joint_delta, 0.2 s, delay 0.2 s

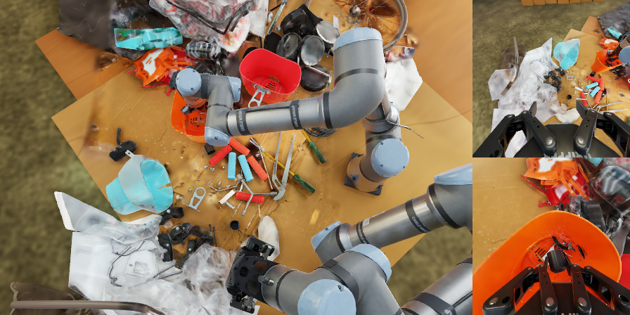R joints -75 -121 -86 -61 76 41, 709 -244 114, 10 -23 -97, -47 -87 15, 41. L joints -45 -53 -111 -85 70 43, 375 270 434, 49 0 -87, -4 -100 -2, 88. Camera 380 249 1213, 10 -29 -95, -95 -32 0

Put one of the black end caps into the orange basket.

R488432506563501487460
